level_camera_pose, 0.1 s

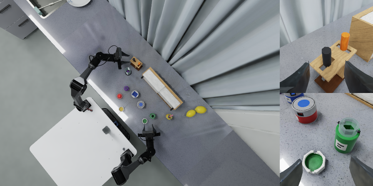R 67 1213 -145, -3 58 82, 100 -2 5, 56. L -95 1158 385, 90 43 7, 8 0 -100, 46. Camera 1299, 0 100 10, 100 0 0
R517803214497558582600498505056 L476790346590543507508500400046

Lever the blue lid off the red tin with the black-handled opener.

R514801214492555583600500509056 L476790346590543507508500400045
